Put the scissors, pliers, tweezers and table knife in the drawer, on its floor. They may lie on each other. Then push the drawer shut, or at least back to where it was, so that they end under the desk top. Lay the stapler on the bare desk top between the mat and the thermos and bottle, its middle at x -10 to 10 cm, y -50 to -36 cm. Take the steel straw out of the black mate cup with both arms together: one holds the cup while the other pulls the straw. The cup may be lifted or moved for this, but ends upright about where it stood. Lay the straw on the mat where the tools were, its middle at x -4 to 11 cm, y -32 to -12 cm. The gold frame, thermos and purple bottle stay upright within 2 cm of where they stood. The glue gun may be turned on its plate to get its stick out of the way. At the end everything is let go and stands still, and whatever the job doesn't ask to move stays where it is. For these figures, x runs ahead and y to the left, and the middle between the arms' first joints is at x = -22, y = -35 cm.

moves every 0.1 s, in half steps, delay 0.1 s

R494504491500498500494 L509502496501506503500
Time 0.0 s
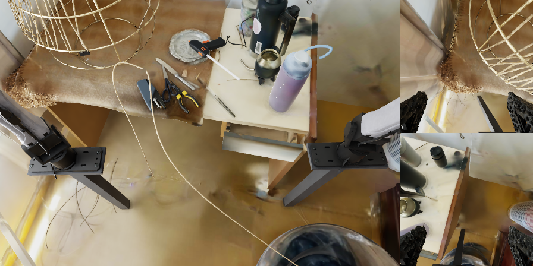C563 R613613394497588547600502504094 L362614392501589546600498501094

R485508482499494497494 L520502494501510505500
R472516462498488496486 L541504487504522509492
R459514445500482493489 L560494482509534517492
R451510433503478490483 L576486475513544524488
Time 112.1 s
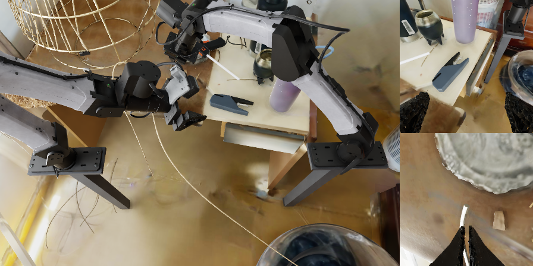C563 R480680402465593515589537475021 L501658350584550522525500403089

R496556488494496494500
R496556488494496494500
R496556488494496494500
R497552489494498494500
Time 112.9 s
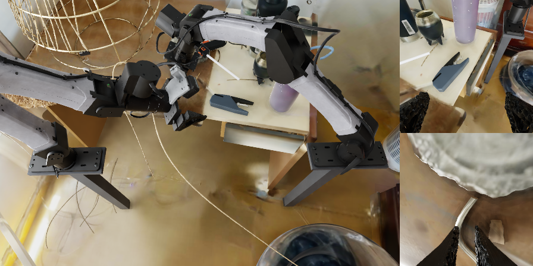C563 R479687401468594513591534475021 L501658350584550522525500403089

R505488499
R509478496
R515462495
R521446492
R529432487
R534416486
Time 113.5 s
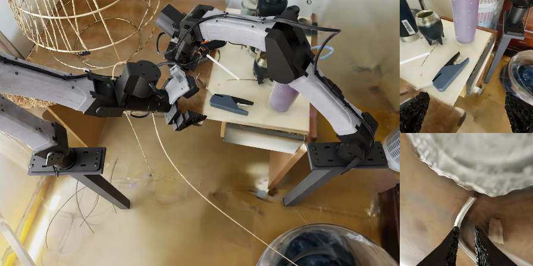C563 R481687400469594512591533475021 L501658350584550522525500403089

R538398483506500506500
R545386480508500510500
R549380476509500512500
R541376483512500519500
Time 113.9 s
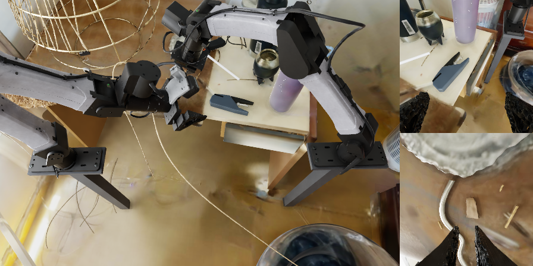C563 R489679395471595511592531475021 L501658350584550522525500403089

R541380483514500520500
R544386482514500520500
R527408493513500517500
R511430504510500515500
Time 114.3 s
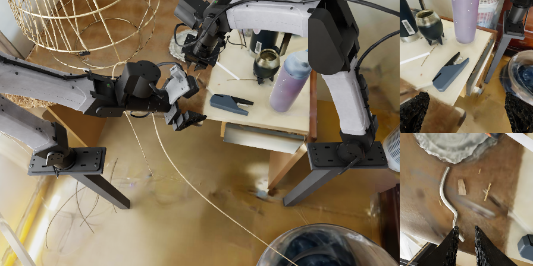C563 R496668390466593513590536476021 L501658350584550522525500403089

R500450512509500512500
R502462508506500509500
R505464508506500506500
R505462508506500506500
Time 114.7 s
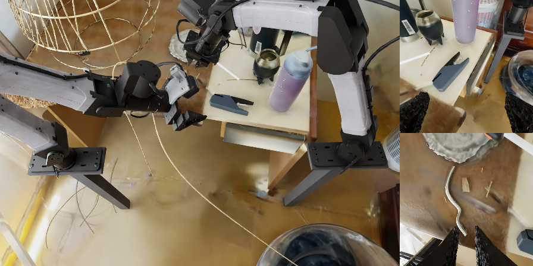C563 R495666390464592514589539476021 L501658350584550522525500403089

R503462507506500506500
R502466504506500506500
R502478504
R503494502
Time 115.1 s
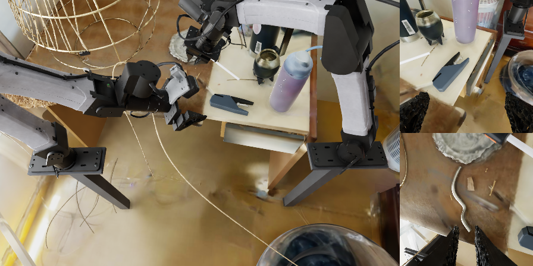C563 R495661390460590517588543478021 L501658350584550522525500403089

R503508502
R503510502
R502508504
R501506503
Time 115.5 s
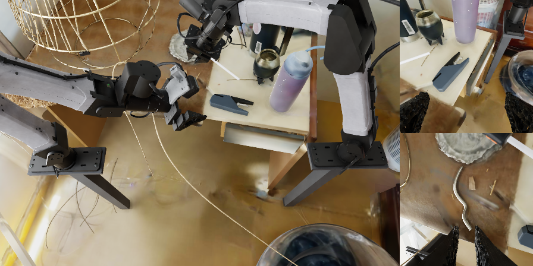C563 R495661390460590517588543478021 L501658350584550522525500403089

R501506503
R501506503
R501506503
R501506503
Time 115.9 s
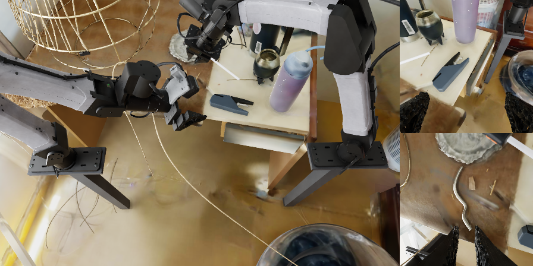C563 R495661390460590517588543478021 L501658350584550522525500403089

R501506503
R501506503
R500506500
R500506500
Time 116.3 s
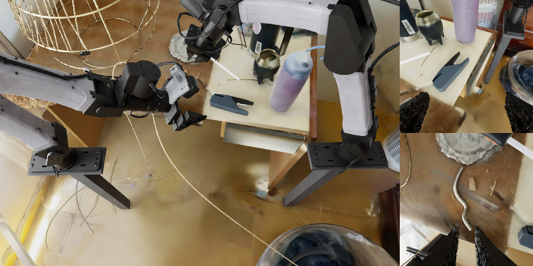C563 R495661391460590517588543478021 L501658350584550522525500403089

R500506500
R500504500
R500504500
R500504500
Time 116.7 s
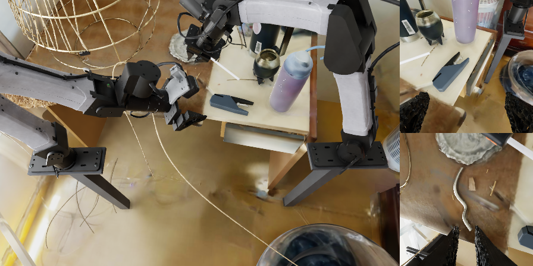C563 R495661391460590517588543478021 L501658350584550522525500403089

R500504500
R500504500
R500504500
done
